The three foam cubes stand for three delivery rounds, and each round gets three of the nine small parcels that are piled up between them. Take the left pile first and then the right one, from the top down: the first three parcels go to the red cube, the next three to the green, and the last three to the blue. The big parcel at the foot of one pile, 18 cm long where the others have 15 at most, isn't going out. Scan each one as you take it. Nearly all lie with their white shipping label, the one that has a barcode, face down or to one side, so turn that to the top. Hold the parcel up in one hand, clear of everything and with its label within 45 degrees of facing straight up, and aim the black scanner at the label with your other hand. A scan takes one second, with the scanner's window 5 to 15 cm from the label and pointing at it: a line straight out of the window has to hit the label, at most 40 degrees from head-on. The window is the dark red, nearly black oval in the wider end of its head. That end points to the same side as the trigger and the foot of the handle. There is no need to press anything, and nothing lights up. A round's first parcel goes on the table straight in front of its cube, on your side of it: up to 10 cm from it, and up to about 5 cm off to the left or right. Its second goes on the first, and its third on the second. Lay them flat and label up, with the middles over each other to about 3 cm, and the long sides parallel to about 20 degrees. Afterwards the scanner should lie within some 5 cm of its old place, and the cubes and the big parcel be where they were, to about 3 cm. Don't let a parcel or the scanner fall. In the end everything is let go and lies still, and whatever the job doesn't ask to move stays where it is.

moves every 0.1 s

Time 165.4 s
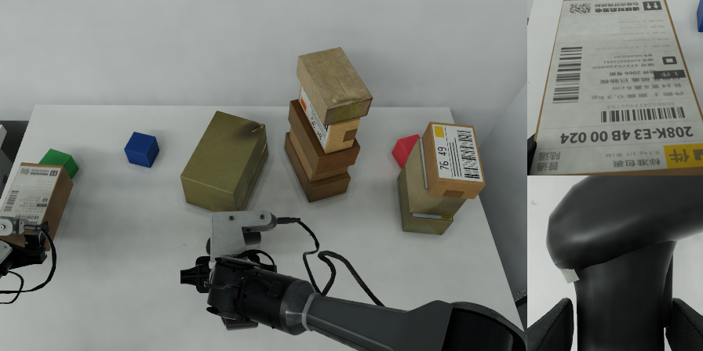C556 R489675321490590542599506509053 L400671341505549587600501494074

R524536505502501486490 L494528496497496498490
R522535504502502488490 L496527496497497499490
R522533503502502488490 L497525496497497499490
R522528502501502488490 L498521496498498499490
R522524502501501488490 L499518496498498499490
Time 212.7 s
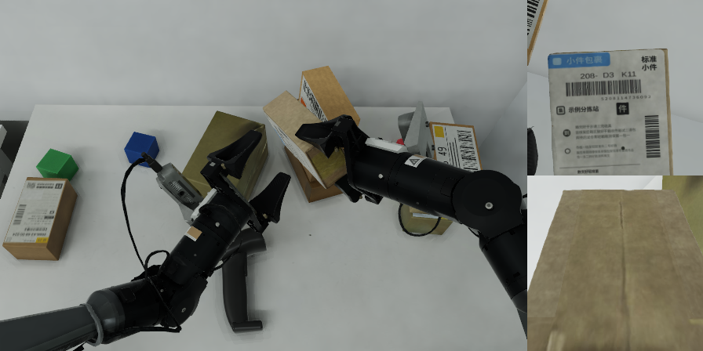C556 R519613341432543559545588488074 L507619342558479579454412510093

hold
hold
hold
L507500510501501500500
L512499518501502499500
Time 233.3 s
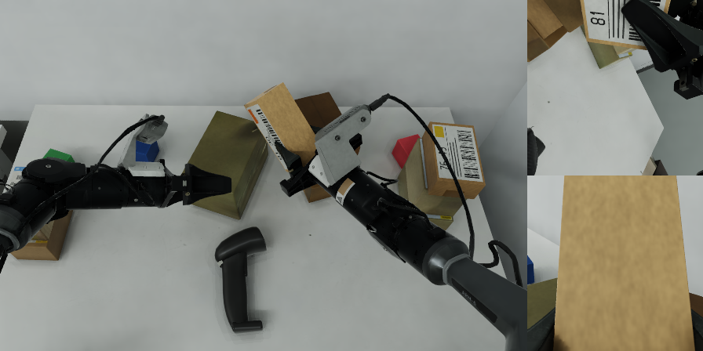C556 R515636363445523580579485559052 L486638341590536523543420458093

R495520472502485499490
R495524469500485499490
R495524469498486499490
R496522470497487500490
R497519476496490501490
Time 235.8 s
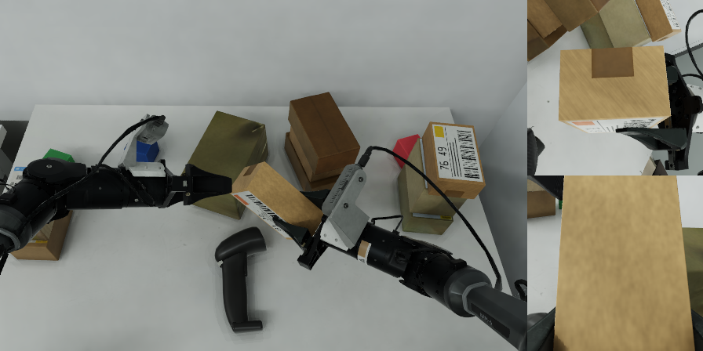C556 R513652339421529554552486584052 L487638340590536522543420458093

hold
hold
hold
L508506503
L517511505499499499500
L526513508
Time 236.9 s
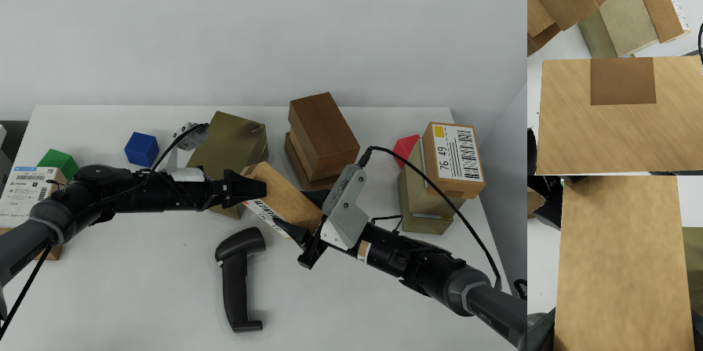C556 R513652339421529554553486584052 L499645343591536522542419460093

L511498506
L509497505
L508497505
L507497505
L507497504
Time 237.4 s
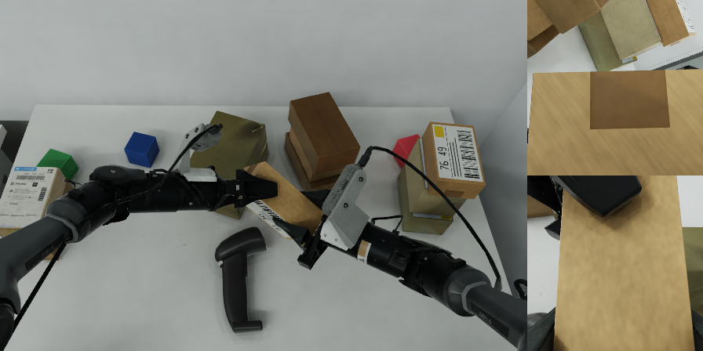C556 R513652339421529554552486584052 L504647344590536522542419460093

L506496504
L504494503
L502493503
L500492502
L500492502
L500492502
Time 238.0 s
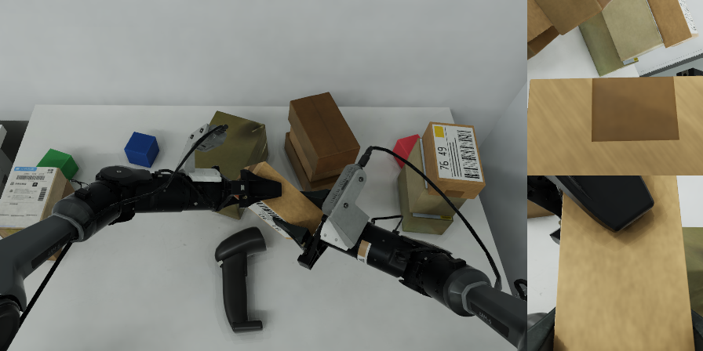C556 R513652339421529554552486584052 L505648345590536522543419460093

L500492502
L499494501
L499495500
L499496499
L499497499
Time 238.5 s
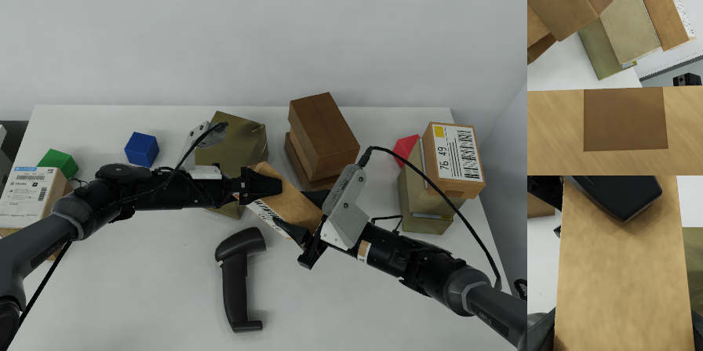C556 R513652339421529554552486584052 L505647345590536523543419459093

L499498499
hold
hold
hold
hold
L500500500499500499460
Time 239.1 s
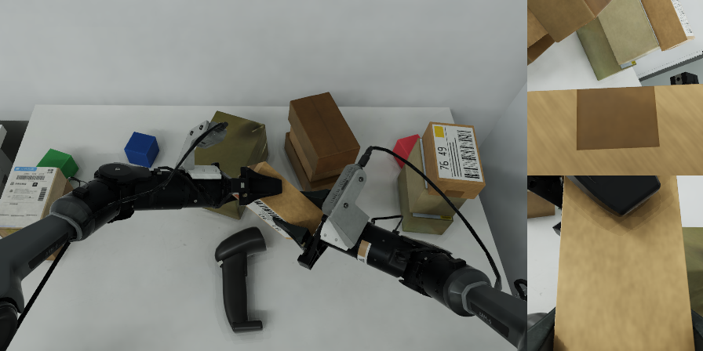C556 R513652339421529554552486584052 L505646345590536523543420458086

L500500500499500499460
L500500500499500500460
L500500500499500499460
L500500500499500499460
L500500500499500499460
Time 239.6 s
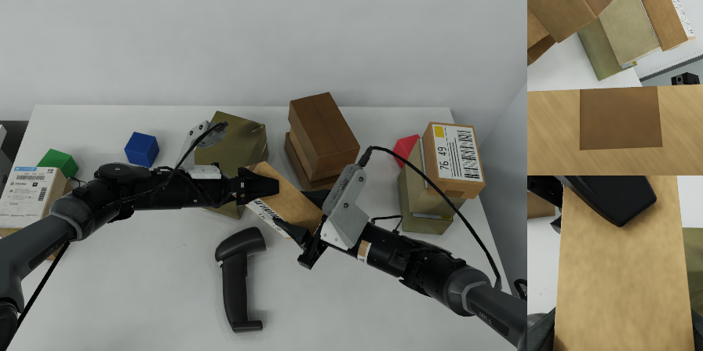C556 R513652339421529554552486584052 L505646345590536523543420459076

R500500500500501499526
R500500500500501499526
R500500500500500499522
hold
hold
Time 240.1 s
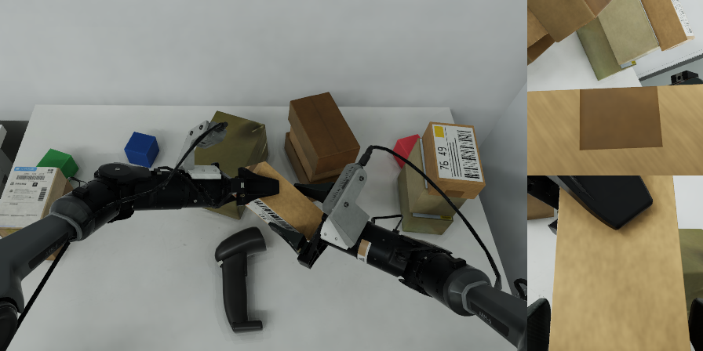C556 R513651340421529554553486584077 L505646345590536523542420458076

hold
hold
R509499493
R518497487499500499500
R529495480498501500500
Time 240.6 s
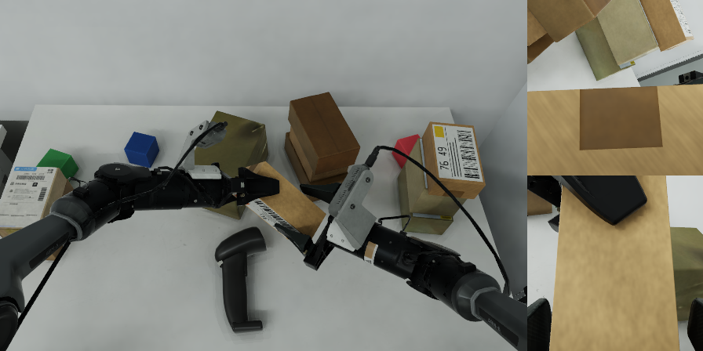C556 R515651339422529555553484583077 L505646345591536523542419459076

R534494476497501501500
R530495478497500501500
R527499477496501500500
R526503476494502499500
R517517476491507494500
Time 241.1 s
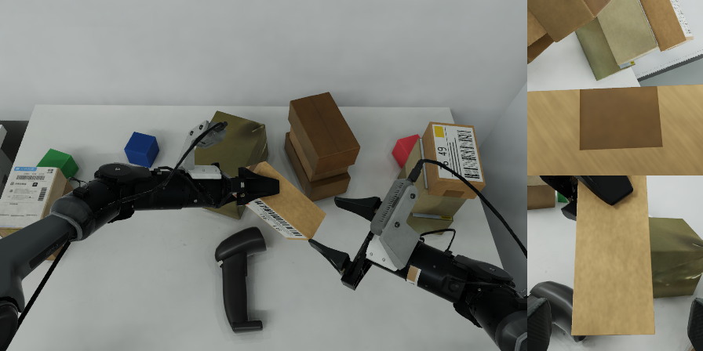C556 R528646329423531556554483583077 L505646345591536523542419459076

R506530477488512490500
R507541479487517487500 L496500504497498500490
R513546480487521485500 L491499510493496499490
R515535489490517490500 L492499509494496498490
R519534490489519491500 L487498515491494498490
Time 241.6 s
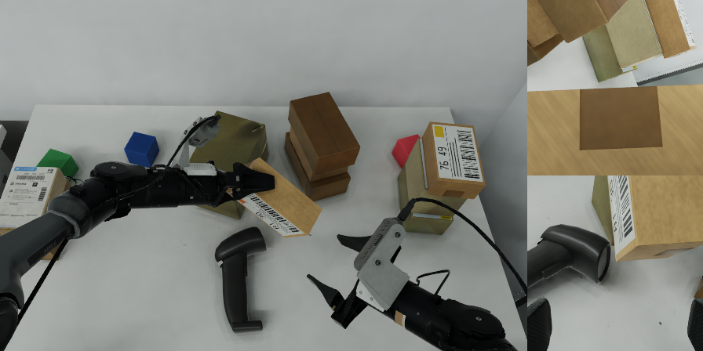C556 R529656319439547563563482575077 L503647347590536524542416466076

R521536487487520490500 L484496519489492497490
R517538486483521491500 L479495524485489496490
R514536490481522493500 L477495526485489495490
R504531492481520495500 L476496526484489495490
R497529493480518495500 L475496526484489495490
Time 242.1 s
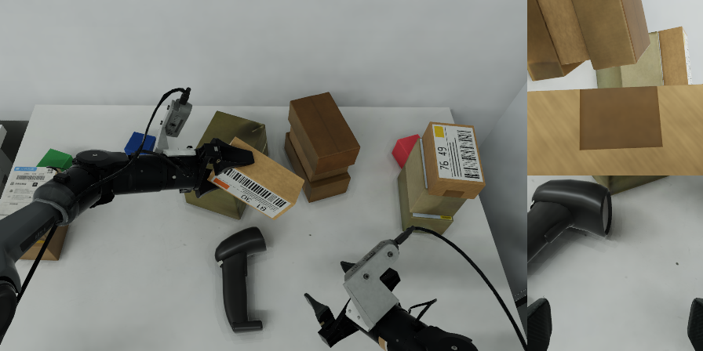C556 R528665312453561563578495563077 L494646356588535530539408492076

R487529493479517495500 L474495525484488494490
R479529492479515495500 L473495524484488494490
R488523496486511494500 L482496516490492496490
R486520498488511492500 L481496515490492496490
R481520498488513491500 L478495517489491496490
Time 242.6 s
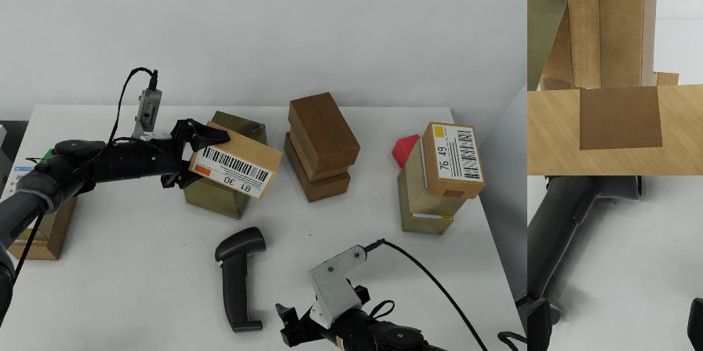C556 R519671308459574553586511550077 L486646363586535536532406514076

R488517500491510490500 L484495514491493497490
R486514503492513489500 L480495516490492496490
R483513506492515487500 L477495517489491495490
R478509513491518485500 L471495519486489493490
R480504518491518484500 L469495521485488493490
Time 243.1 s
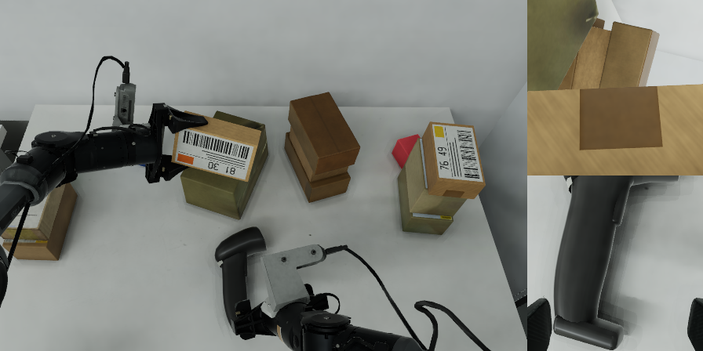C556 R503673308473585545595515528077 L476646370584535542520409536076

R493504516494512485500 L478496515490491495490
R500503516494508485500 L484495511493493496490
R503501518494507485500 L488495508495495497490
R503499520494506485500 L489494508496495498490
R505499518495506486500 L489494508497495498490
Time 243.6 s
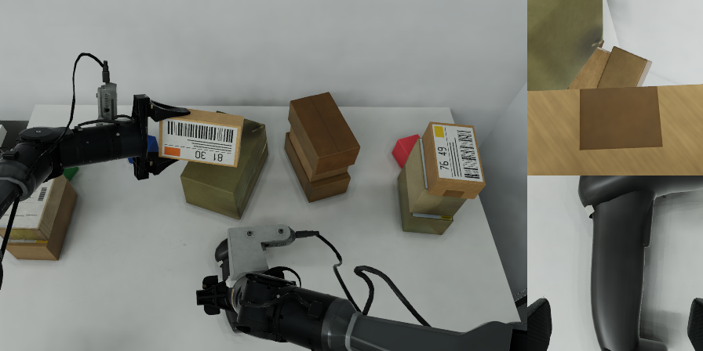C556 R495671312484592537598511514077 L470646373582535545511413548076

R511502513497503488500 L491494507498497499490
R512502511497502489500 L494495505
R512502510497502489500 L497495503
R511501511497501489500 L498495502
R512501510497501490500 L498495503
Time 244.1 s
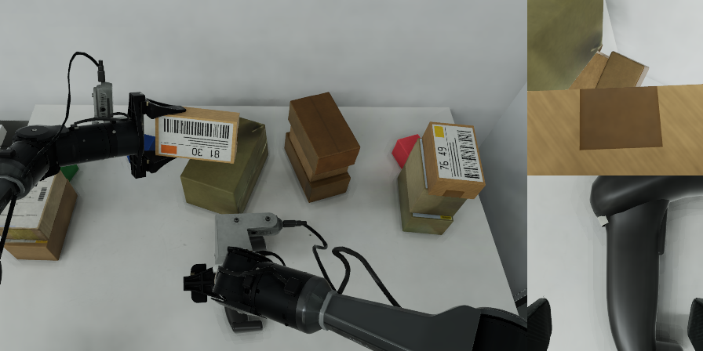C556 R491670314489595530599509510077 L469646374582535546509414550076

R512501510497501490500 L498495503
R512501509497501490500 L498496502
R514501508498501490500 L498497501
R517502506499500490500 L499498501
R518502505500500491500 L499498501
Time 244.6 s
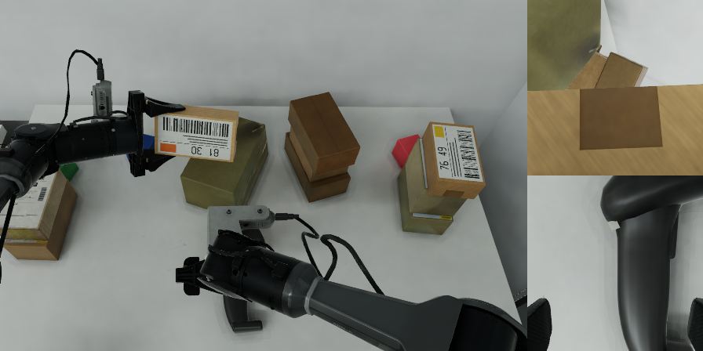C556 R488670316490596525599508508077 L469645375582535546509414550076

R519502505501500491500 L499498501
R519502506501500491500 L499498501
R519502506501500491500 L499498501
R516501505501500493500
R511501504502500495500
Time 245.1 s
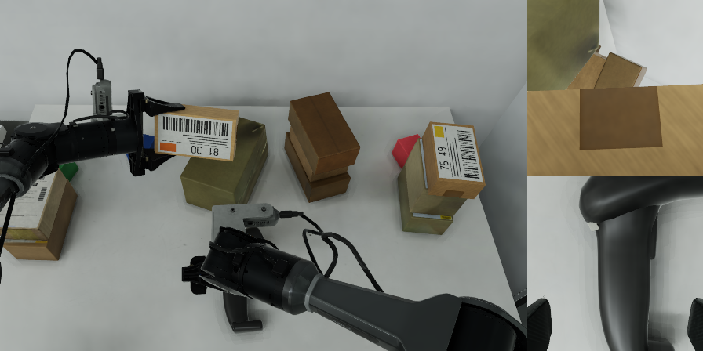C556 R491670316496597525600503508077 L468645375582535546509414550076

R506500503501500497500
R504501501
R502501500
hold
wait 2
R501512504
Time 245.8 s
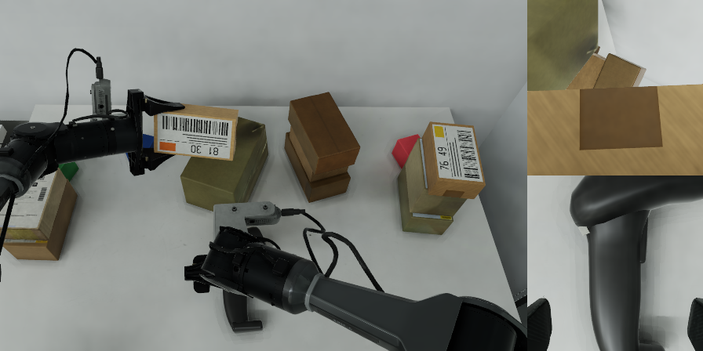C556 R493670317497597526600501508077 L468645375582535546509414549076

R500523508501501500500
R499532510
R497536511
R497532510
R497527509
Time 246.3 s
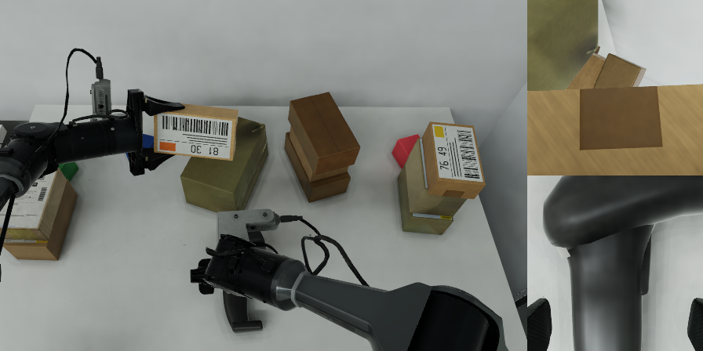C556 R493682320499597526600499507077 L468645375582535546509414549076

R497521506
R497517505
R497510503
R497504502
R497501500500501502460
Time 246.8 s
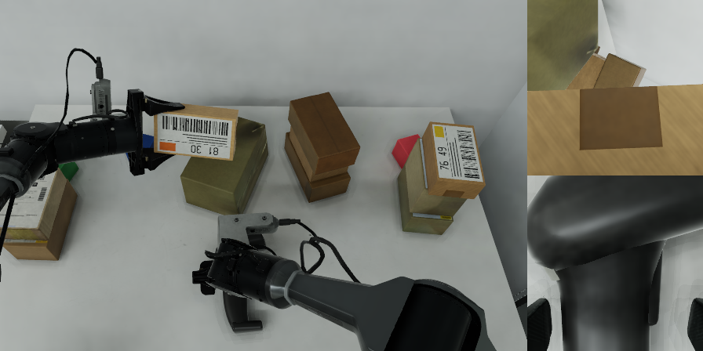C556 R493688322499596526600499508070 L468645375582535546509414549076

R498500500500501502460
R498500500500501502460
R498500500500501502460
R498500500500501501460
R498500500500501501460
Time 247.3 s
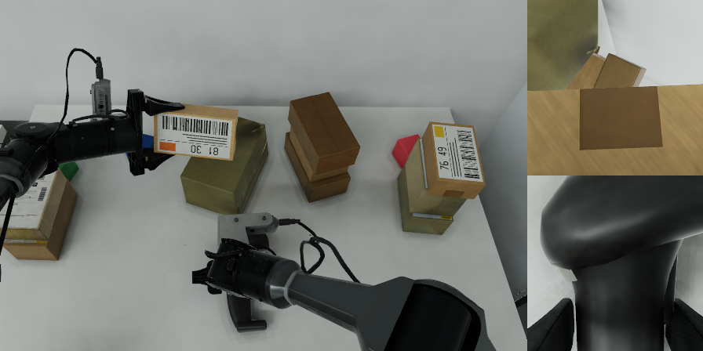C556 R493688322499596527600499508053 L468645375582535546509414549076

R498489500
R497478500500500502490
R497464500500500503490 L496503496497498500490
R495451500500500504490 L492505493493496500490
R495453501501500504490 L491507492492496500490
R491453501500499509490 L489511489489495500490
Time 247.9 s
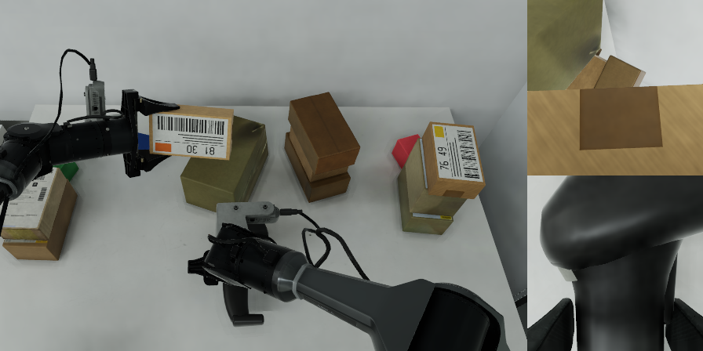C556 R492679322497597526600502506053 L466644374580536547507415553076

R488452502499499513490 L488514487487494500490
R484448502499499516490 L487515485485493499490
R487458501500499513490 L490513489488495499490
R485458501500499514490 L495514490488496498490
R482455501499499516490 L499515489486495497490
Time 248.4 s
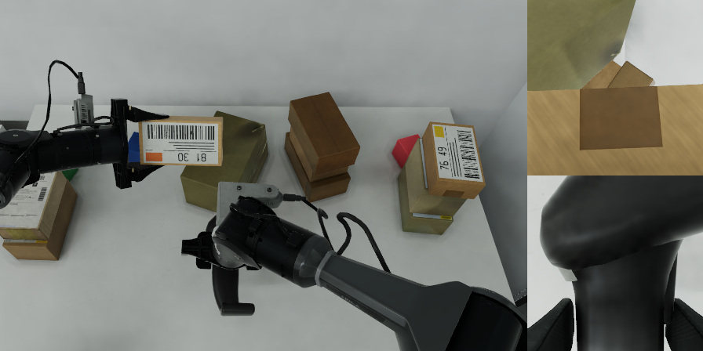C556 R488665323482596523598518503053 L462646369577542547501424565076

R479448501499499518490 L500516488484495496490
R477443500499499520490 L505515489483495494490
R476442499499499521490 L510515491483495493490
R476442499500499521490 L513514492484496492490
R475441498500498522490 L518513491484497491490
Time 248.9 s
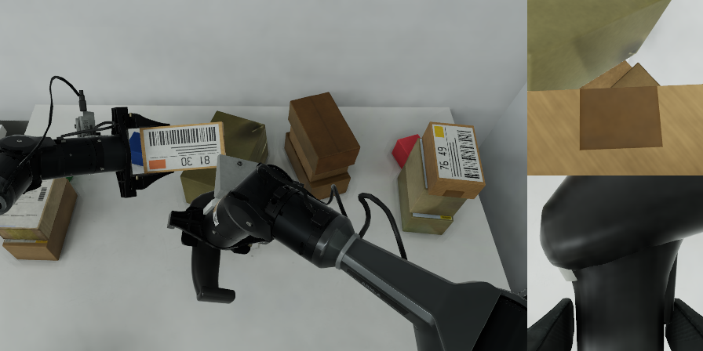C556 R481650324463591519593538500053 L464648366577545545490438578076

R475439497500498523490 L520513492484497490490
R475439495500497523490 L522513493483497490490
R476437494500496524490 L523510491483497489490
R476435493501496524490 L523509488482497489490
R477436493501496524490 L522509487483498489490
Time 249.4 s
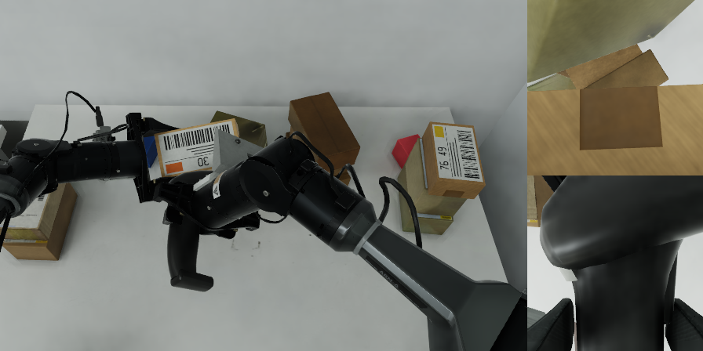C556 R475636324446583515584555499053 L471648363581542541481453586076

R478434492502495525490 L521503481484498489490
R480435492502495524490 L518497476486499490490
R482438492503495523490 L516493474488499491490
R484443493503496521490 L514494478491500492490
R484438491503496522490 L513492471491500492490
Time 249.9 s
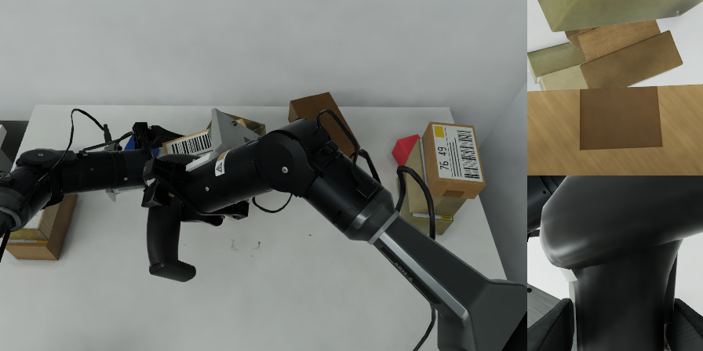C556 R470622323430571511571570500053 L477645356584538539472468590076

R484431490503496525490 L512488463491500491490
R486439491504496522490 L510493470492501493490
R489451492504497517490 L508499482494502495490
R492461494504498513490 L506506492495502496490
R493464495503499512490 L505509495495501497490
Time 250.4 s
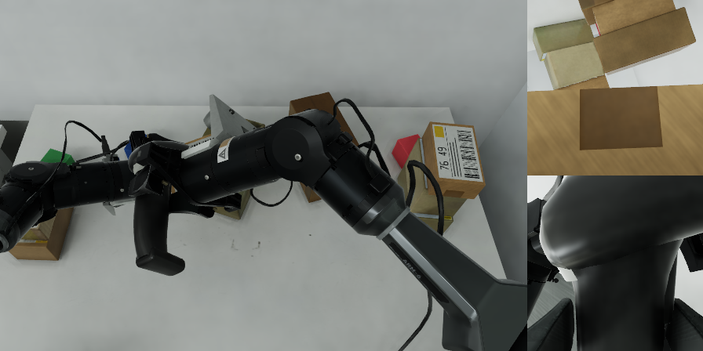C556 R467615322423563509563577502053 L478640349585535539470471591076

R493466495503499512490 L505509495495502497490
R493466495503499512490 L505509495495502498490
R494471495503500510490 L505508496496502498490
R495479497502500507490 L504507498496501499490
R497489498501500504490 L502506499
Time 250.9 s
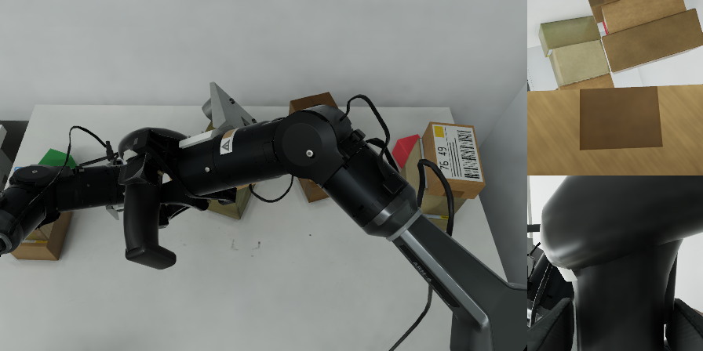C556 R466607321418556510557582504053 L479641348586534537470475592076

R498496499 L501504500
hold
hold
hold
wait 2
R502514499500500495490 L489503510498496503490
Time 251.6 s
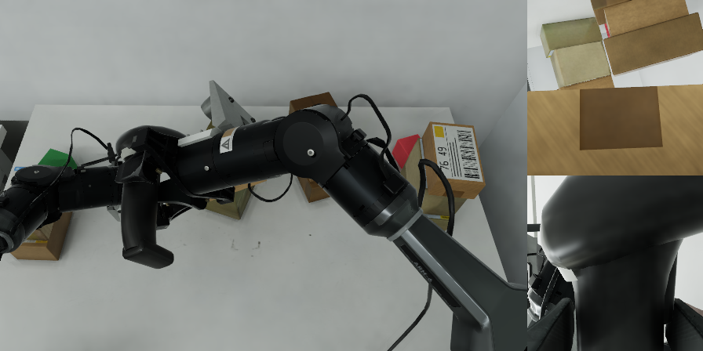C556 R466606321417555510555583504053 L479642348586535537470476593076

R505526498501501489490 L479507520496492505490
R509537499501501485490 L469509528495489507490
R512542500502502482490 L462508534496486509490
R514542500502502482490 L461507534496485509490
R516542501502502481490 L459505533496484509490
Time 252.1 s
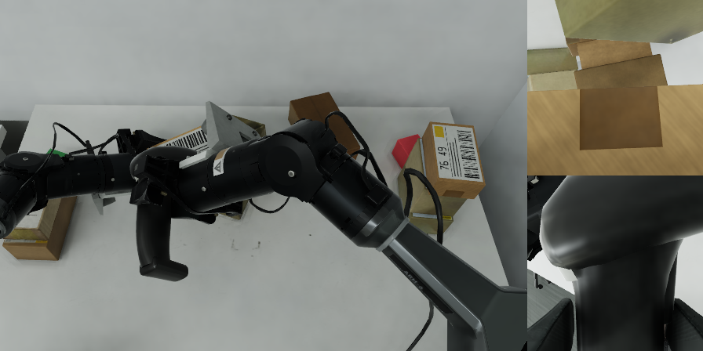C556 R468618321428568513569572507053 L469646356579544543460483590076

R518542501502502481490 L457504532496483508490
R520542501503502480490 L455504532497483508490
R521546503503503479490 L451502529497482508490
R523548505504503478490 L448501526498480509490
R522545505504503479490 L451499522499481508490
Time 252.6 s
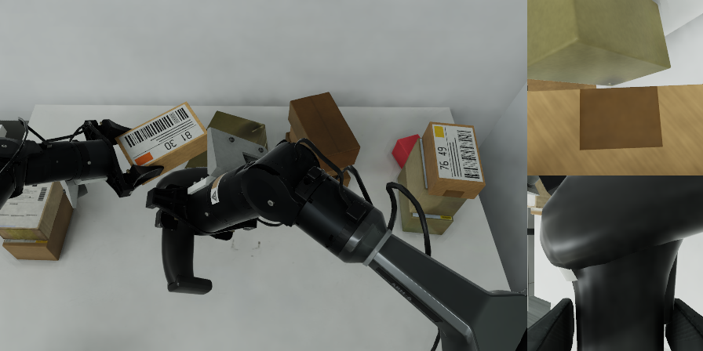C556 R474632321444581518583555508053 L455648364566554553444488582076

R520543505504503480490 L455498517500483508490
R519543506504502481490 L459495513501484507490
R519545507503502481490 L459494511502484507490
R519546508503502481490 L459492509502484508490
R520545507504502481490 L459492505502483508490
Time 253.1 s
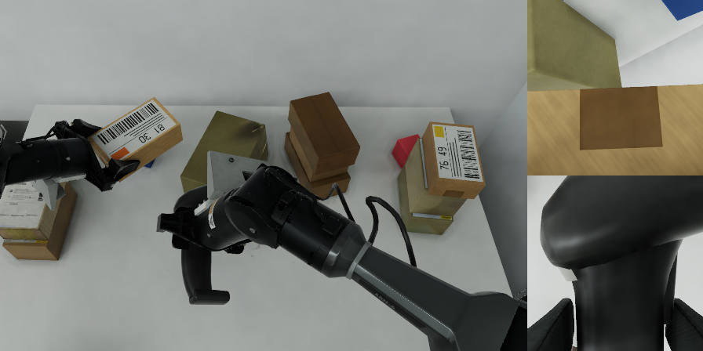C556 R479644321458588521591541509053 L444650367556559559433490574076

R521545506504502481490 L459493501502483507490
R522544505504501480490 L459494499503483507490
R523544505503501480490 L458494498503483508490
R525543505503501479490 L458494497503483508490
R527543505503500479490 L458494495503482508490
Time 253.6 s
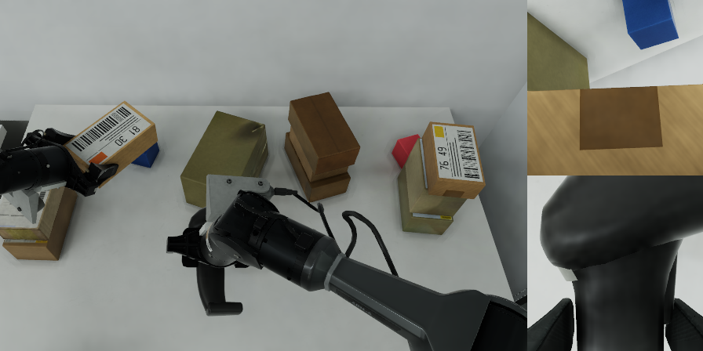C556 R483658321475594524597523509053 L434649363543562565422491561076

R529542504503500478490 L458495494503482507490
R530542503503500478490 L458495494503482507490
R530545503503500478490 L452494490503480507490
R531548503504499478490 L447494487503477507490
R528540504504499481490 L452494490503479507490
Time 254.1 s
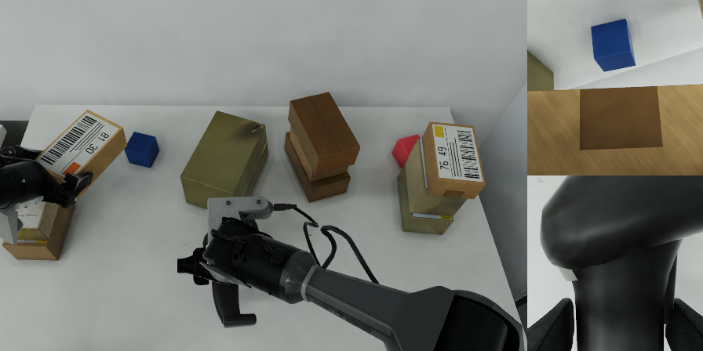C556 R488673320491596525599507510053 L423649356530564571411492545076

R525537505503499484490 L450494490504478506490
R521534506503500487490 L446493488504476505490
R520528505502500489490 L453493491504480506490
R521526504502499489490 L451493490504478504490
R521525504502499488490 L447493487504476503490
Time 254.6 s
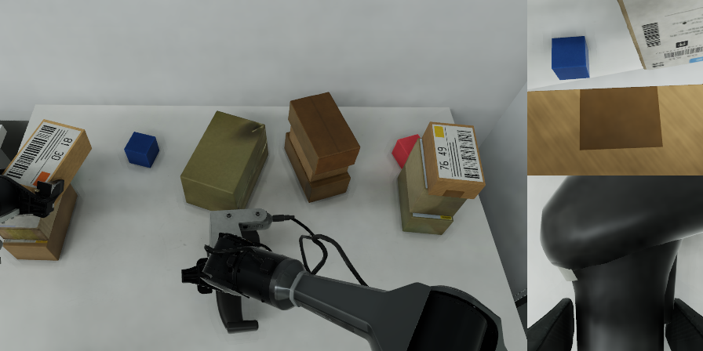C556 R489681320493596526599505510053 L411649350516564575403496523076

R521525504502499488490 L445496485504475502490
R522524504502499488490 L446499485504475501490
R522519503502499488490 L459511491503482502490
R522515503502499488490 L470521496503488504490
R522513502502499488528 L478524500502493506490
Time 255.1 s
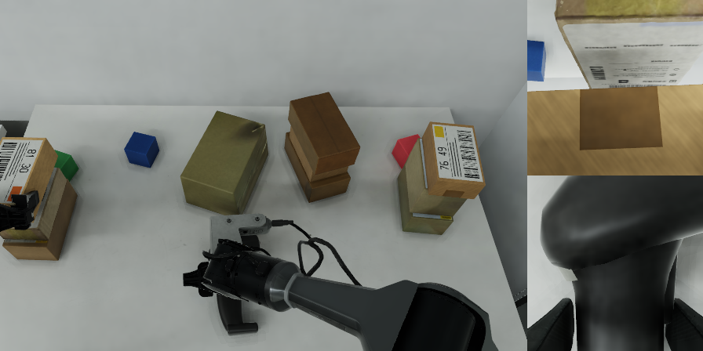C556 R489686320493596526599504510055 L402653345505561579400503504076

R522513502502499488528 L480525501500495507490
R523511501501499488524 L481521501499495507490
R524510500501499488506 L483518500499496507490
R525500497501499487500 L484515499498496507490
R525489494501499487500 L485514499498497506490
